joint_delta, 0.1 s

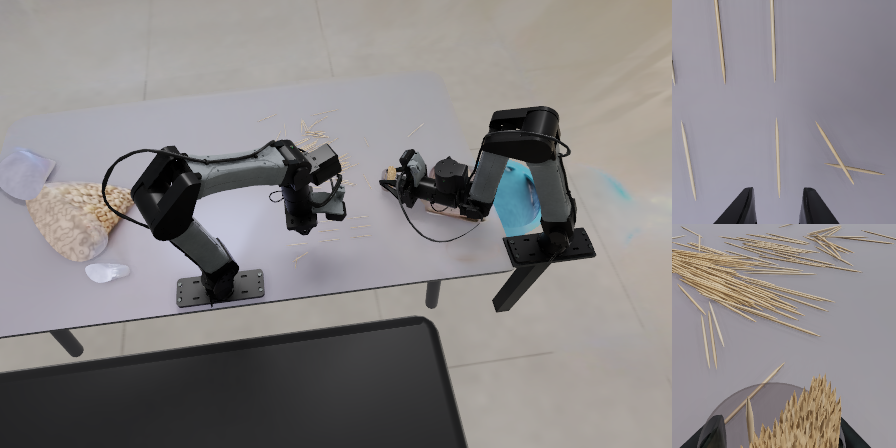R joints 60 120 27 79 8 2, 237 -40 37, 60 76 -26, 78 -62 0, 37. L joints -63 80 53 -60 3 28, 96 190 79, -3 -7 -100, -100 2 3, 19. Camera -468 199 1037, 50 -7 -86, -14 -99 0

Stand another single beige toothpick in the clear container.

R500500500500500500491 L485543445562465477501
